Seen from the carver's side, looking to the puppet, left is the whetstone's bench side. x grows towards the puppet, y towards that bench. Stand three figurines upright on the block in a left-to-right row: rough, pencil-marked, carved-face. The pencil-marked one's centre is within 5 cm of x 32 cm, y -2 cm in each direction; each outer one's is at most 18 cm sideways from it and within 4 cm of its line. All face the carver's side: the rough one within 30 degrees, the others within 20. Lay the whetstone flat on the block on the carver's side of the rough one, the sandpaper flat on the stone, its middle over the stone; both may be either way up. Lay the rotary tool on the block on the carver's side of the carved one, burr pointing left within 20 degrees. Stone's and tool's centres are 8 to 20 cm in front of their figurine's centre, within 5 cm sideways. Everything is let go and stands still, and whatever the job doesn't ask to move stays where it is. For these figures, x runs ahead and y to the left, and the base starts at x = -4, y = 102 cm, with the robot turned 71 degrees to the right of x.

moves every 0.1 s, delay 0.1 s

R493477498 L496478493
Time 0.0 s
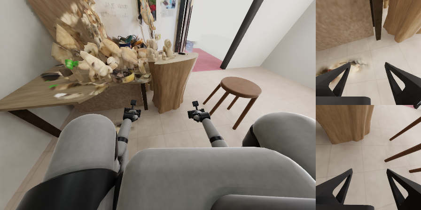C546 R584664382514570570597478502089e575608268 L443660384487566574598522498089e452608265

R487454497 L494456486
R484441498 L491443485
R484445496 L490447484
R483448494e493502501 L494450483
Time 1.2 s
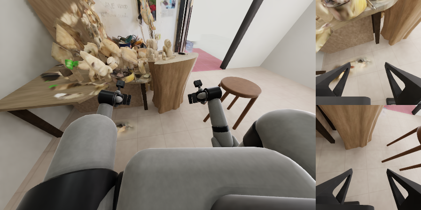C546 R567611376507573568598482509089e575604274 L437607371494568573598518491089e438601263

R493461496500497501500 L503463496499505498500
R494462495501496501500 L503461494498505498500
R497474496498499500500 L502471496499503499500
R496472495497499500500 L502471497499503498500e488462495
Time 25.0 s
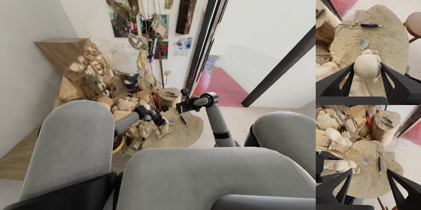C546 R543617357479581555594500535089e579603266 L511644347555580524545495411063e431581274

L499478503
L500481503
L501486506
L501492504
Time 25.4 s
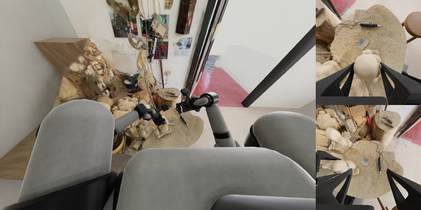C546 R543617357479581555594500535089e579603266 L510641347554581523546495411063e430580274

L502494502
L502494502
L502494502
L502494502
L501495502
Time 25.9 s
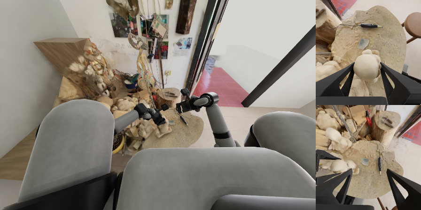C546 R543617357479581555594500535089e579603266 L510641347554581523545495411063e430580274

L501496501
L501497501
hold
hold
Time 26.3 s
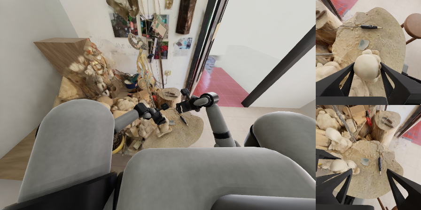C546 R543617357479581555594500535089e579603266 L511640348555580524546495411063e431580275

hold
L499501515500495500490
L499503530499491501490
L499503525500492501490
L502502525500493501490
L502504531499490502490
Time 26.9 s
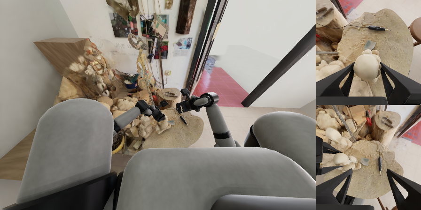C546 R543617358479581555594500535089e578603266 L510641357552581528554494416063e436582278

L500503525500492502490
L502501526501492502490
L503504532500489502490
L501502526501491502490
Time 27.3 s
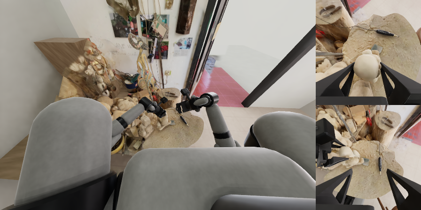C546 R543617357479581555594500535089e578603266 L510643369546582534565494425063e444584283

L504500525501493501490
L506503530500492502490
L503502525500493502490
L507499525500493502490
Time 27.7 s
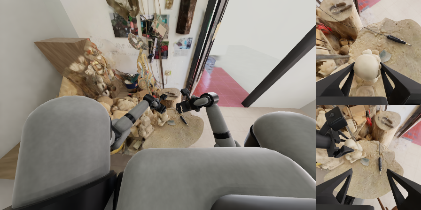C546 R543617357479581555594500535089e578603266 L510644379541583538573495432063e453585289

L510501531500491502490
L507500524500493502490
L511499521501494501490
L511500524501493502490
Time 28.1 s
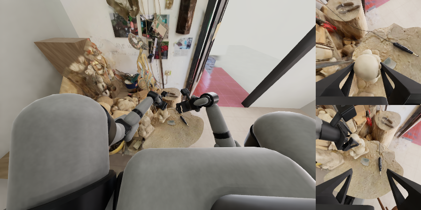C546 R543617357479581555594500535089e578603266 L513645388536583541580495440063e463582295

L510500524500493502490
L509497514500497501490
L509498511501498501490
L505504511501497502490
